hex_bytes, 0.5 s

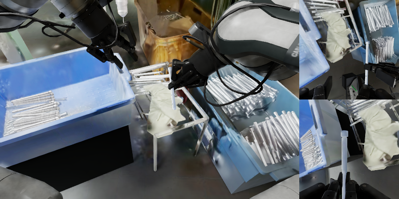R 73 419 432, -57 81 14, 82 57 2, 10. L -64 339 452, 53 85 -2, 85 -53 -4, 51. Camera 820, 0 74 67, 100 0 0

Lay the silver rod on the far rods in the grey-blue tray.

9B0B057136F079E6C3FFD7DB7C9771800800800700
